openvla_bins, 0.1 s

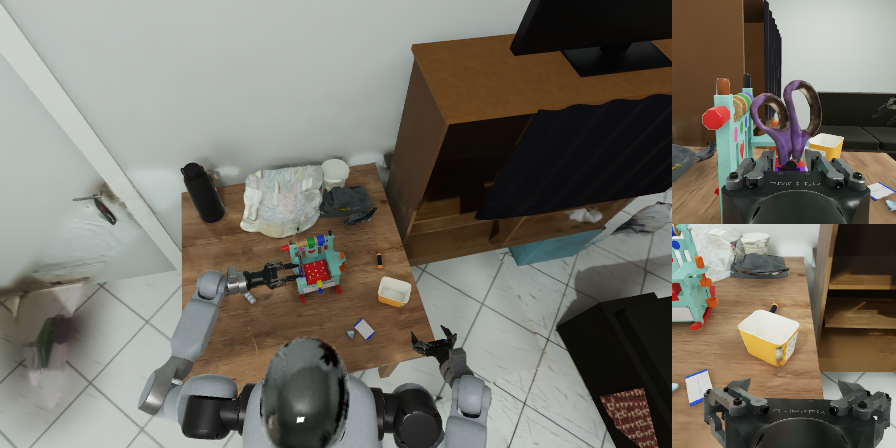R 300 349 1281, -19 -36 92, 98 -17 13, 102. L -127 162 1339, 96 -17 21, 25 82 -51, 36. Camera 1403, 2 -52 -86

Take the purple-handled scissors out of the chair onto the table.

128 128 128 128 128 128 255 128 120 115 128 128 128 0
